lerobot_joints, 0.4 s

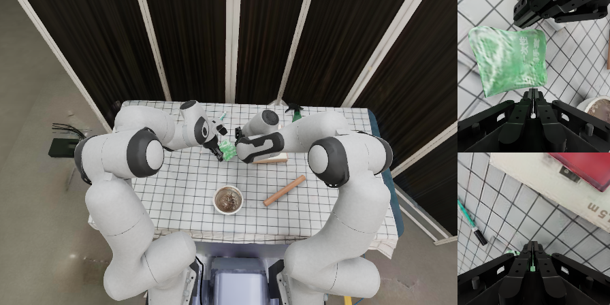R joints -13 33 33 -126 -8 171 33, 574 -1 72, 21 32 -92, -81 -48 -35, 1. L joints 28 30 -39 -126 -8 141 4, 495 83 68, -21 -37 -91, -73 -56 39, 1. Camera -86 44 1150, 49 0 -87, 2 -100 1
{"right_j1.pos": -12.9, "right_j2.pos": 32.9, "right_j3.pos": 32.6, "right_j4.pos": -125.9, "right_j5.pos": -8.2, "right_j6.pos": 171.0, "right_j7.pos": 32.9, "right_grip.pos": 2, "left_j1.pos": 28.3, "left_j2.pos": 29.7, "left_j3.pos": -39.2, "left_j4.pos": -126.3, "left_j5.pos": -7.8, "left_j6.pos": 140.6, "left_j7.pos": 3.7, "left_grip.pos": 2}

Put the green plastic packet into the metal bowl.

{"right_j1.pos": -14.7, "right_j2.pos": 18.8, "right_j3.pos": 39.3, "right_j4.pos": -135.4, "right_j5.pos": -3.2, "right_j6.pos": 158.9, "right_j7.pos": 34.1, "right_grip.pos": 0, "left_j1.pos": 38.7, "left_j2.pos": 18.4, "left_j3.pos": -50.1, "left_j4.pos": -135.5, "left_j5.pos": -24.8, "left_j6.pos": 134.1, "left_j7.pos": 12.3, "left_grip.pos": 0}
